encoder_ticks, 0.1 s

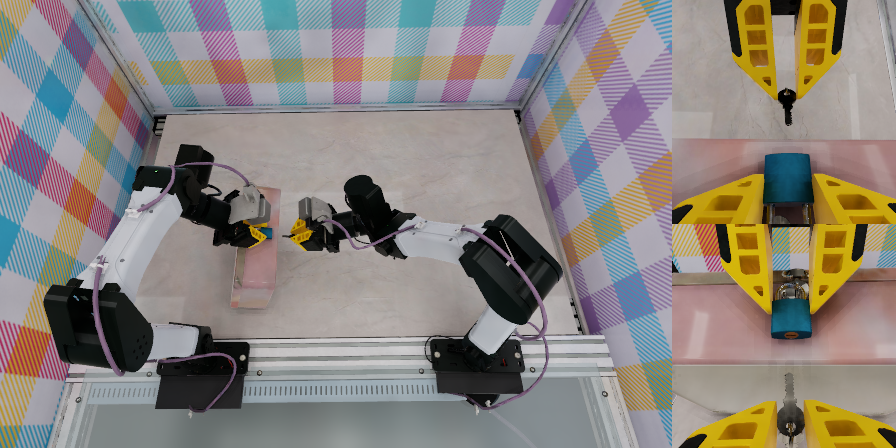R joints 46 98 51 23 -46 -18, 231 90 172, -5 96 -29, 100 6 0, 13. L joints -7 79 66 -70 42 78, 230 162 198, 0 -68 -73, -100 -2 2, 24. Camera -121 -3 913, 45 1 -89, -1 -100 -1
2567,3168,2628,2312,1524,1841,13,1966,2947,2798,1256,2526,2936,24

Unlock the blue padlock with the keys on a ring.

2568,3165,2626,2328,1531,1844,0,1966,2947,2798,1256,2526,2936,0
